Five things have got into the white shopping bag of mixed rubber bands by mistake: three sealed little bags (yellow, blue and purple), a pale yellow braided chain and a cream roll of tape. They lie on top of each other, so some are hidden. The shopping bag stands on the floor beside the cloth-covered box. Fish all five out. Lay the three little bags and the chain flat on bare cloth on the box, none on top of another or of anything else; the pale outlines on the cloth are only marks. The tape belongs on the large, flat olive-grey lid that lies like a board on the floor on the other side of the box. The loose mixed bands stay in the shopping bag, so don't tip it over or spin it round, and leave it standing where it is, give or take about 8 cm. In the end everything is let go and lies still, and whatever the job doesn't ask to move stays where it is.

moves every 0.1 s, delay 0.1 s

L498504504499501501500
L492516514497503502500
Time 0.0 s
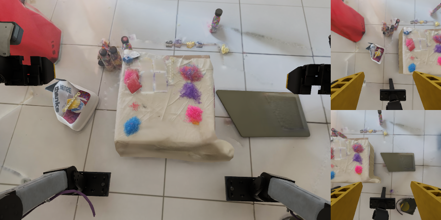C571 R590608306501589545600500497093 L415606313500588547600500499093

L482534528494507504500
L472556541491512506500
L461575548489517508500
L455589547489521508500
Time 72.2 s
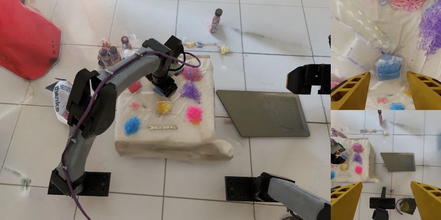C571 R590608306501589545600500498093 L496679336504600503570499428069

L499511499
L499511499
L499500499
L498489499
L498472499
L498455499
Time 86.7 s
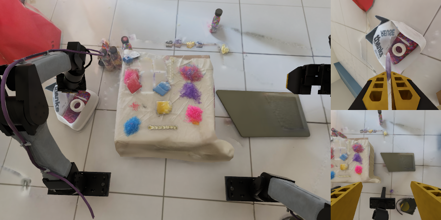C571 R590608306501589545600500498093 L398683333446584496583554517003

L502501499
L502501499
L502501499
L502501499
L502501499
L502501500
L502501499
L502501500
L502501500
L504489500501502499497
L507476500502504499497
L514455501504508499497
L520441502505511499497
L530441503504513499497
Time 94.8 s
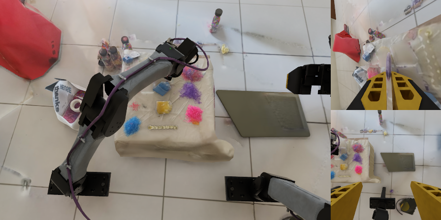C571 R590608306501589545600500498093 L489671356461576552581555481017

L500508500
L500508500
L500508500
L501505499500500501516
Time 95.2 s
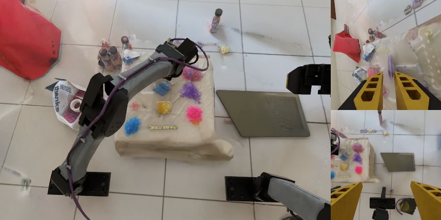C571 R590608306501589545600500498093 L489671356461576552581555481017

L502503497500500501516
L505498493500500501518
L506493491500500501511
L508483487500500501506
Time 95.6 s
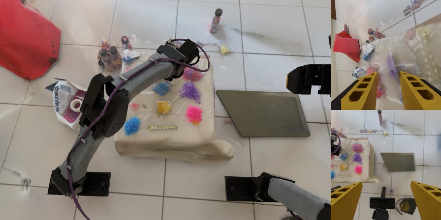C571 R590608306501589545600500498093 L491671354461576553581555481043

L509474485
L499459488
L489448490
L471453490501492497500
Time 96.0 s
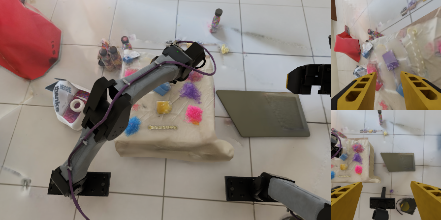C571 R590608306501589545600500498093 L492667350460576551580556479043

L460455491503486493500
L452465489503482491500
L447477490502479490500
L448487489501478489500
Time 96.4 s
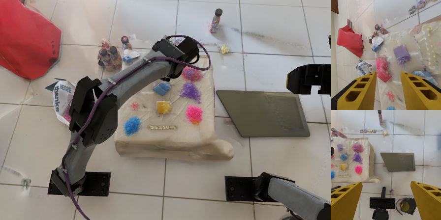C571 R590608306501589545600500498093 L481659348456576548584553492043

L453490488501479488500
L457489488502479487500
L459486490504479485500
L460486491505479485495
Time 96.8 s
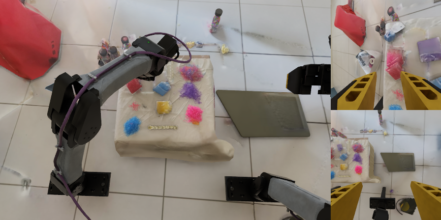C571 R590608306501589545600500498093 L466661344452579537587549509043

L460487491505479485495
L461488491505479485500
L461490491505479485500
L461490490505479485500
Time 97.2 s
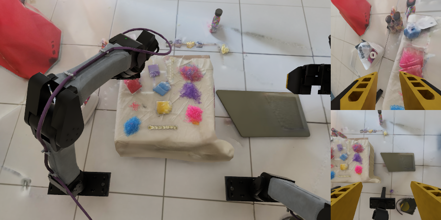C571 R590608306501589545600500498093 L452660341452583529587541529039

L461490490505479486500
L462491490505480486500
L462491491505480486500
L462492490505480486500
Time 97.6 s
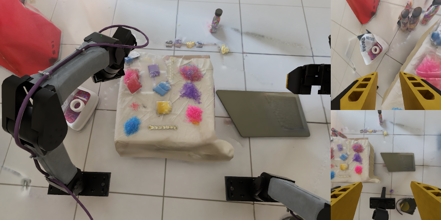C571 R590608306501589545600500498093 L438660338454586520581533548039

L462492491505480486500
L463492490505480486495
L463492490505481487495
L464492489505481487500
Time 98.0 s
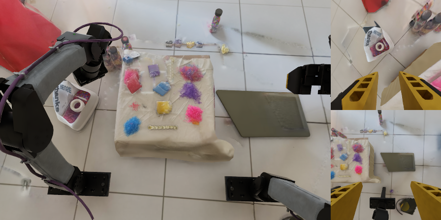C571 R590608306501589545600500498093 L424661336458590512571525566034

L464492489505481487500
L464493490505481487500
L464494490505481487500
L466498490505481487500
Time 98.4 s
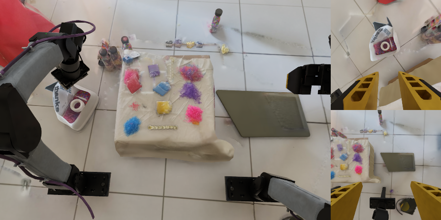C571 R590608306501589545600500498093 L410661333464593504557519580034

L467501490505481487500
L471509491506482488500
L474516492506482488500
L480525494505482488495
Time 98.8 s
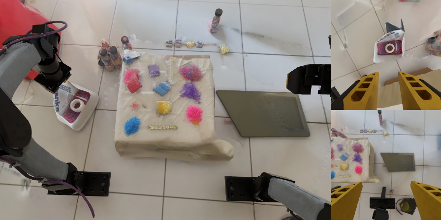C571 R590608306501589545600500498093 L398665330471596500541513590034

L485530498505482488495
L493526501504487490500
L499528501503488490500
L501525502503489491500
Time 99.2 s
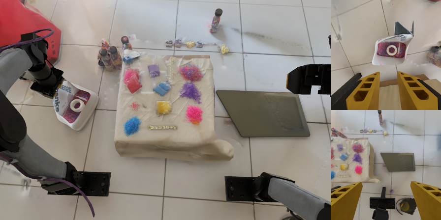C571 R590608306501589545600500498093 L393672329477597498527508596030

L501524502503489491500
L500523500502489492500
L501519499502491492500
L502516499502492493500
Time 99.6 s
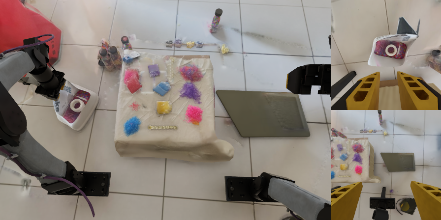C571 R590608306501589545600500498093 L392679329482598497518506598030

L503514499502493493500
L503514499502494493500
L503514498501494493500
L503513498501494494500
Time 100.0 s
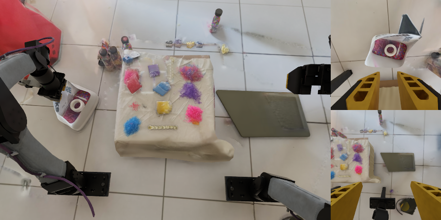C571 R590608306501589545600500498093 L392682330484599498513504599030

L502511498501495494500
L503508497501496495500
L502506497500497495500
L502505497500498495500
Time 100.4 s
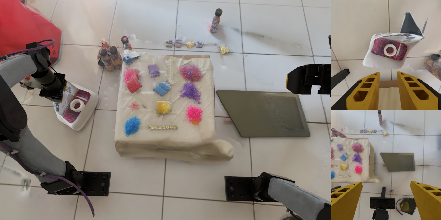C571 R590608306501589545600500498093 L392684330485599498510504599030

L502504497500498495500
L502504497500499495500
L502503497500499495500
L502503497500499495500
L502503497500499495500
L502503497500499495500
L503503497500499495500
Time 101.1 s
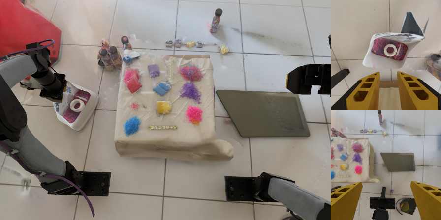C571 R590608306501589545600500498093 L392684330486599498509504599030

L502503498500499496500
L503503498
L503502498
L502502498
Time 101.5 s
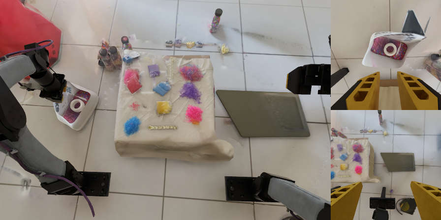C571 R590608306501589545600500498093 L392684329488599498509503600030

L502502498
L502502498
L502502498
L502502498
L502502498
L501501498
L501501498
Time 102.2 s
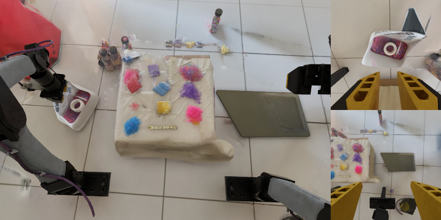C571 R590608306501589545600500498093 L393684329489599498509503600030

hold
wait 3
L497510498500499500500
L494521497501497500500
L492531497502496500500
